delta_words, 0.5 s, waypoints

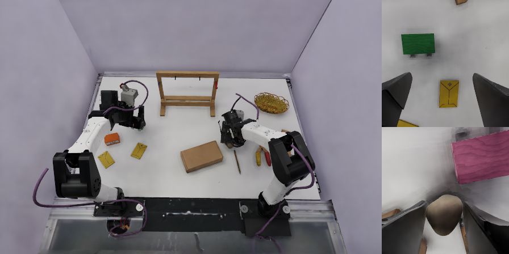R 201 947 464, 6 91 41, 99 -1 -12, 50. L -250 843 513, 32 76 57, 93 -14 -33, 91. Camera 974, 1 87 50, 100 -1 0

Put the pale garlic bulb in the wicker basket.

R right 25 up 53 away 25 cw 1 close 20 L left 26 down 51 away 19 tipnear 2 tipleft 9
